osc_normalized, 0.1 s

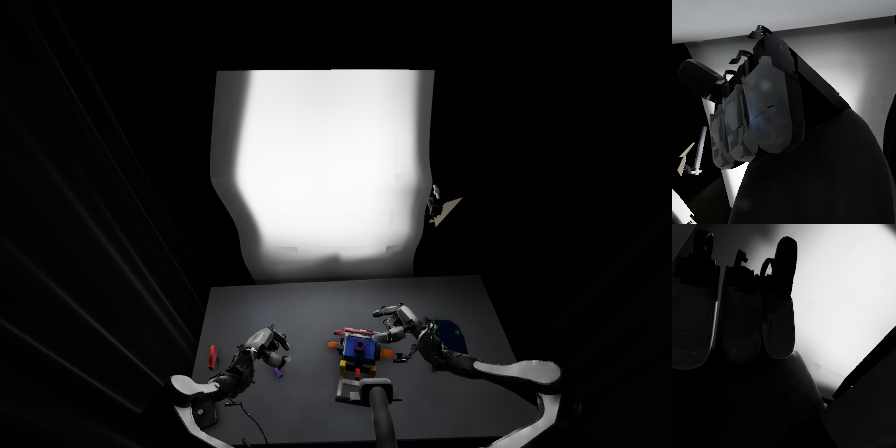R 453 -86 194, 18 98 7, -92 15 36, 89, tips 24 135 75, 30 18 84, 25 75 10, 40 75 -2, 55 74 -17. L 412 218 110, 10 -98 -18, 97 13 -19, 23, tips 35 -98 69, 35 -49 70, 16 -73 11, 31 -72 -3, 44 -72 -18. Camera -56 55 1193, 70 -2 -71, -4 -100 -2

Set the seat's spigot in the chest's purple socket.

[-0.029, 0.000, 0.026, 0.066, 0.018, 0.017, -1.00, -0.002, 0.006, -0.001, -0.001, -0.006, 0.000, 0.000, 0.000, 0.000, 0.000, 0.000, 0.000, 0.000, 0.000, 0.000, -0.039, 0.073, -0.007, 0.058, 0.013, 0.040, 0.37, 0.000, 0.000, 0.000, 0.000, 0.000, 0.000, 0.000, 0.000, 0.000, 0.000, 0.000, 0.000, 0.000, 0.000, 0.000]
